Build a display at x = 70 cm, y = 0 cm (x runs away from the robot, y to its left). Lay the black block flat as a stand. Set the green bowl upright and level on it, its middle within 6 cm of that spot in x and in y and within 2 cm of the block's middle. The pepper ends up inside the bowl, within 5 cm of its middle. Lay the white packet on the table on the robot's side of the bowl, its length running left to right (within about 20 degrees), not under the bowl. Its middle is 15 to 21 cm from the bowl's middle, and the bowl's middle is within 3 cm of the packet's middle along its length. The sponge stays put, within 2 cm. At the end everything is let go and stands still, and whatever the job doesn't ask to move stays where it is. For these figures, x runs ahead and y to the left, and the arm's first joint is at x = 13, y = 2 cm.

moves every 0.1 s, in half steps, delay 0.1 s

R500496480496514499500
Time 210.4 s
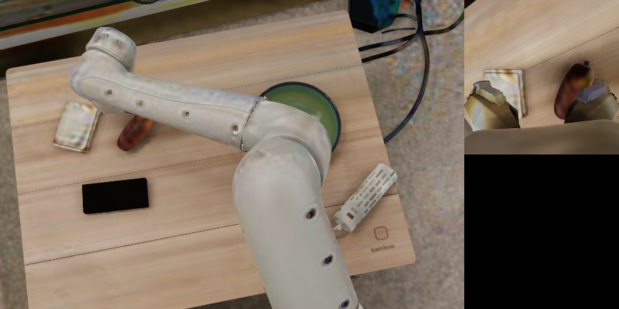C574 R436794363486598515595518473118e515693301

R499494461492530500500
R497492442492532500479
R501496433492530500479
R501496453496518501489
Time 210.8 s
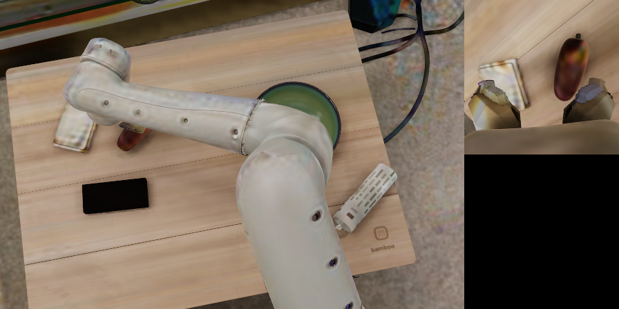C574 R435794354488599512587516453103e516691300

R502498456496520499500
R501500441494530499500
R498500457496518499500
R499500461496518499500
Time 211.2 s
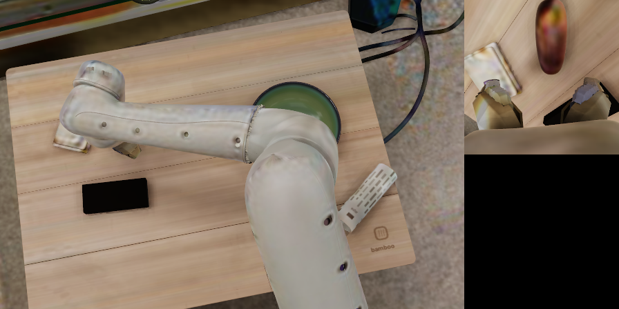C574 R435794344490599510578513439097e518689298

R500504445494530499500
R498506436494534499500
R499504443494534499500
R500506449494532499500
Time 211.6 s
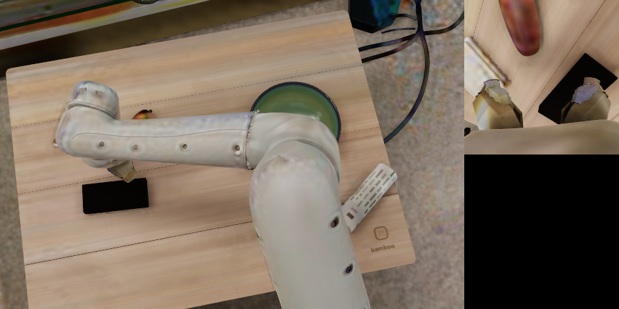C574 R435796334493599507565510424097e519687298

R499508451494532499500
R500508455494532497500
R499508463494530497500
R499506475496518499500
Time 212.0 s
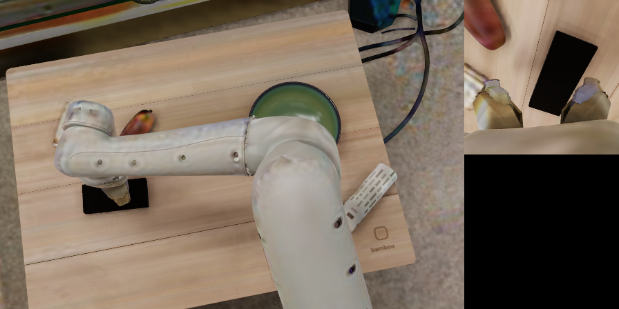C574 R435798323496600504541505409097e519687297

R496508477496516499500
R498510479496520497500
R498510479496518497500
R495508483498512500500
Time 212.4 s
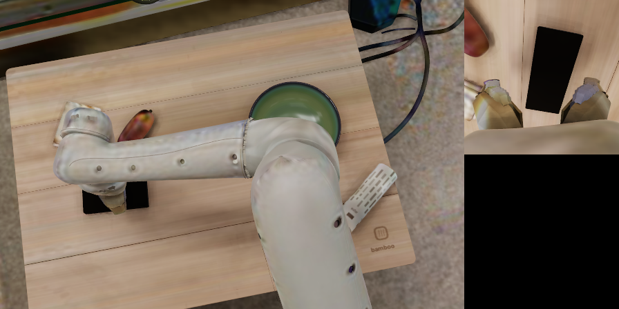C574 R435799320498600503528503404097e519687297

R497510485498512500500
R498512487496516497500
R498514487496518497500
R496512489496516497500
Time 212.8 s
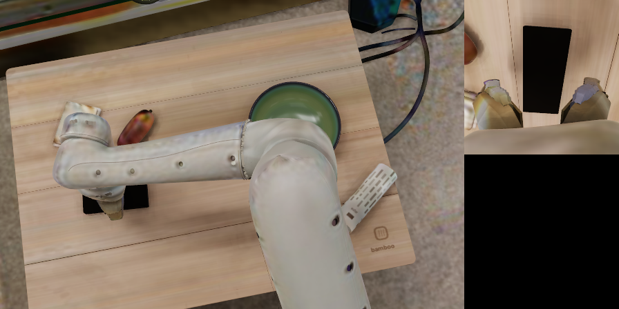C574 R435801317499600501516501401097e518688298

R497508495498508500500
R498504498
hold
hold
